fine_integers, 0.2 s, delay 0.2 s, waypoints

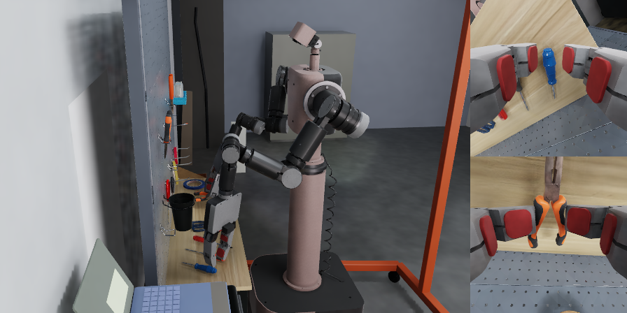R 456 -102 41, 39 4 -92, -8 100 1, 9. L 451 473 66, 12 -9 -99, 71 71 2, 42. Camera 524 1838 958, -10 -93 -34, -99 10 0
45635,-10235,4137,-1060,27408,415,855,45085,47255,6610,11470,27687,-490,4168

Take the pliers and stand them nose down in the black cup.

45834,-10255,6337,-1144,27350,523,0,45120,47269,6643,11465,27717,-516,4194
